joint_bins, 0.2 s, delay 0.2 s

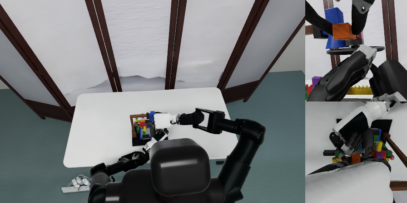R joints 112 -35 -21 98 -112 -10 18, 376 -8 253, 27 8 -96, -8 100 6, 15, tips -18 143 184, -14 177 188, -25 143 149, -46 148 144, -68 151 138. L joints -32 5 -17 -75 -87 -36 18, 433 -2 212, 92 17 35, 23 -97 -11, 15, tips 45 121 189, 45 179 194, 49 130 149, 69 134 140, 89 138 129. Camera -104 41 1182, 57 -2 -82, -4 -100 -1

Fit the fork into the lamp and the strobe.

127 130 128 124 128 126 130 0 128 128 128 128 128 128 128 128 128 128 128 128 128 128 128 128 128 128 128 128 128 128 0 128 128 128 128 128 128 128 128 128 128 128 128 128 128 128
